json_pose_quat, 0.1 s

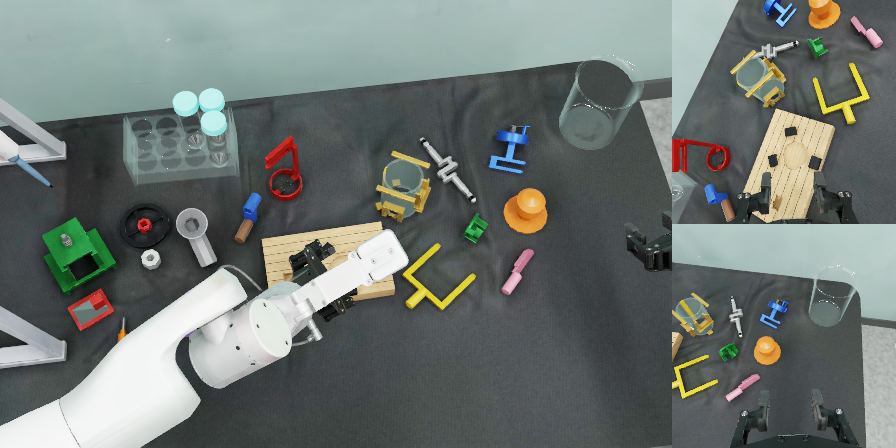R 460 -335 227, 75 16 -64, 21 -98 1, 40. L 484 29 135, 56 -42 -72, -82 -42 -39, 40. Camera 86 69 1083, 44 -5 -90, -11 -99 0
{"right": {"position": [0.460, -0.335, 0.227], "rotation": [0.041, -0.901, -0.097, -0.421], "gripper": 0.040}, "left": {"position": [0.484, 0.029, 0.135], "rotation": [0.008, 0.754, -0.540, 0.374], "gripper": 0.040}}

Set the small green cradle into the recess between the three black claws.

{"left": {"position": [0.494, 0.001, 0.129], "rotation": [-0.012, 0.703, -0.606, 0.371]}}
